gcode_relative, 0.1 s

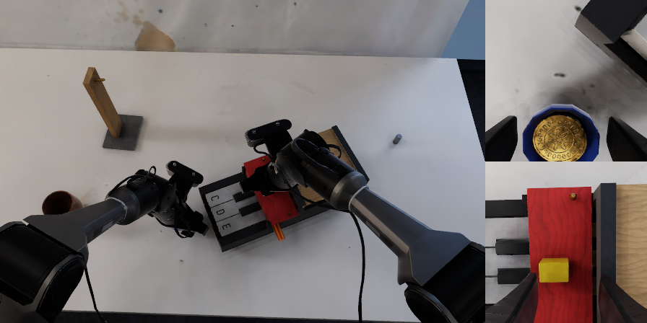R 332 -50 148, 27 10 -96, 37 -93 0, 45. L 282 157 32, 11 -5 -99, -47 -88 0, 68. Camera -7 6 875, 46 2 -89, 3 -100 0

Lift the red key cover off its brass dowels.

T1 G91 G1 X0.5 Y2.4 Z-1.7 A0.0 B-0.1 C0.3 S43.6
T2 G91 G1 X0.0 Y0.0 Z0.0 A0.0 B0.0 C0.0 S67.6
